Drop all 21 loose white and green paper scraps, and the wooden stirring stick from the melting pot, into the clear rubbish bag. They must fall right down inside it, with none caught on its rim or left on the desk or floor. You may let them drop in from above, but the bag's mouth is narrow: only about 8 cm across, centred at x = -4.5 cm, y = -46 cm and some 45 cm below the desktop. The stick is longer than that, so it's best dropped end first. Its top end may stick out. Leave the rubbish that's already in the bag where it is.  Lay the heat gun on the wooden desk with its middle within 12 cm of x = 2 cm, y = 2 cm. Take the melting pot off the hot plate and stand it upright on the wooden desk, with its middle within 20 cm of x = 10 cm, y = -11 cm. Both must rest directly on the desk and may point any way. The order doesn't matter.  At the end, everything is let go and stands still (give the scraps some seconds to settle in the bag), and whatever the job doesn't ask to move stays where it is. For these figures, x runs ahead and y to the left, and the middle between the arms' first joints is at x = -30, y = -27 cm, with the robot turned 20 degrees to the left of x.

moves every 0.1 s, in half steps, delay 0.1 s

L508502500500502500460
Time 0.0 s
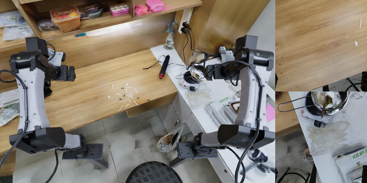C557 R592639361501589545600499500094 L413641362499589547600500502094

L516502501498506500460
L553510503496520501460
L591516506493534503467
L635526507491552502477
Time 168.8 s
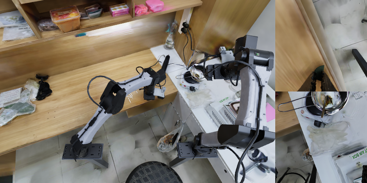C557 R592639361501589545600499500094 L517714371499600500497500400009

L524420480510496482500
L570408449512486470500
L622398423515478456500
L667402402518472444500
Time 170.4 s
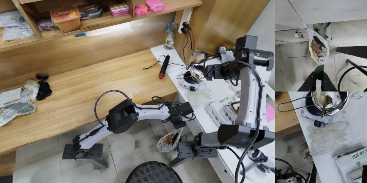C557 R592639361501589545600499500094 L566717332544589511526499404009

L528470514507492487500
L526472513507492487500
L524472513507492487500
L524472511506494489500
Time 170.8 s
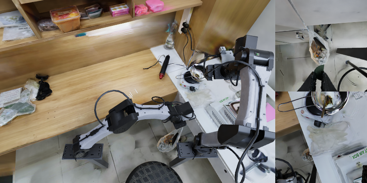C557 R592639361501589545600499500094 L567717332545588512528499404009

L519476508506496491500
L515480505504498493500
L512482502503500495500
L510484500
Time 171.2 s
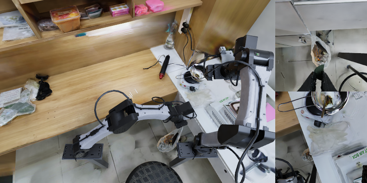C557 R592639361501589545600499500094 L568715333547587515530500405009

L506486501
L502492498
L498496500
hold
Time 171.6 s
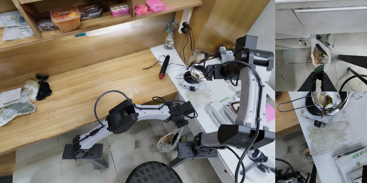C557 R592639361501589545600499500094 L569714334548586515530500405009

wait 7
L493496503498496500514
L488492508496492501513
L459478530485476503507
L430464553474458505500
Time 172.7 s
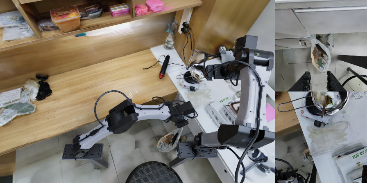C557 R592639361501589545600499500094 L569714334548586515532499405021

L390444580463436509500
L364426605455418511500
L348428612451408512500
L341442600446404513500
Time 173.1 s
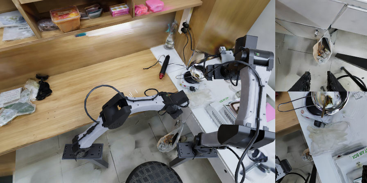C557 R592639361501589545600499500094 L553704351540590519563488423021

L340470586446402515500
L343484578448400514500
L347490581454398513500
L350488584459396512500
